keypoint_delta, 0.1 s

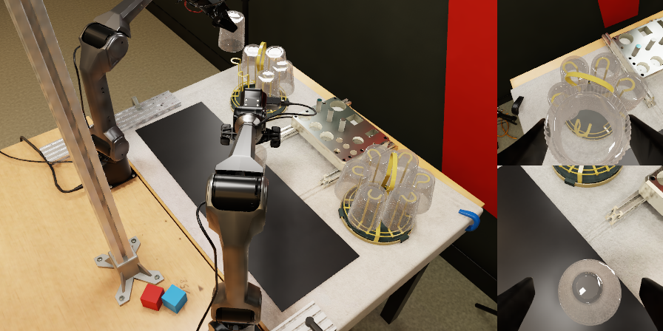R 9 821 850, 3 82 58, 100 0 -6, 100. L -52 661 1183, 66 74 15, 20 2 -98, 69. Camera 969, 0 74 68, 100 0 0

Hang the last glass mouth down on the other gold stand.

R501515500500499500500499499 L500513502491500544505502464
